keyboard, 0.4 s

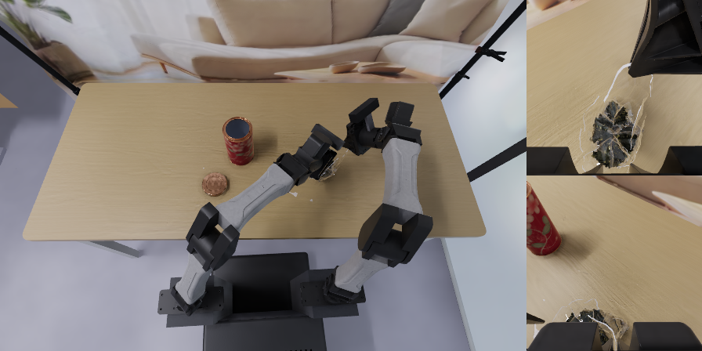R 274 731 453, -50 66 56, 76 3 65, 4. L 180 768 392, 52 66 54, 73 -2 -69, 29. Camera 905, 1 91 42, 100 -1 0

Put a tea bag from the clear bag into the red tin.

R> x3 L> d13 f16 w27 q9 l5 x1
